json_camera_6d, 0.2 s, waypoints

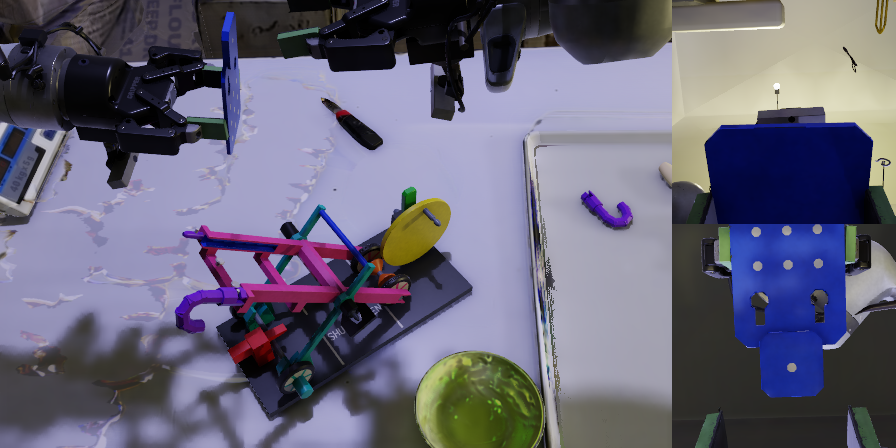R -41 -188 637, -97 9 22, -7 78 -62, 64. L -112 -126 717, 100 9 -1, 8 -77 63, 75. Camera 846, -9 -62 -78
{"right": {"position": [-0.041, -0.188, 0.637], "rotation": [0.227, 0.614, 0.756, -0.065, 0.784, -0.617], "gripper": 0.064}, "left": {"position": [-0.112, -0.126, 0.717], "rotation": [-0.055, 0.628, 0.776, 0.077, -0.773, 0.630], "gripper": 0.075}}

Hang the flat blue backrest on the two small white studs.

{"right": {"position": [-0.040, -0.187, 0.638], "rotation": [0.226, 0.617, 0.754, -0.067, 0.782, -0.620], "gripper": 0.064}, "left": {"position": [-0.112, -0.127, 0.719], "rotation": [-0.051, 0.626, 0.778, 0.083, -0.774, 0.628], "gripper": 0.034}}
